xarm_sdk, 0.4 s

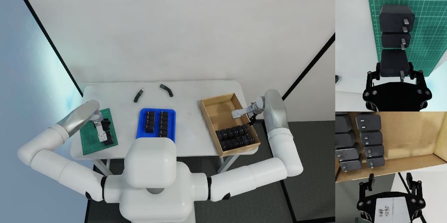R 454 -517 168, 21 2 -98, 95 24 21, 68. L 431 362 98, 18 6 -98, -34 94 0, 56. Camera -164 -40 1218, 53 0 -85, 0 -100 0
right.set_servo_cartesian([454.4, -516.7, 168.0, 167.9, 1.7, 103.6])
right.set_gripper_position(834)
left.set_servo_cartesian([431.1, 361.7, 98.4, -179.7, 11.1, -159.9])
left.set_gripper_position(685)

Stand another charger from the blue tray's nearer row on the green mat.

right.set_gripper_position(848)
left.set_servo_cartesian([425.9, 361.1, 56.6, -180.0, 10.7, -159.8])
left.set_gripper_position(548)
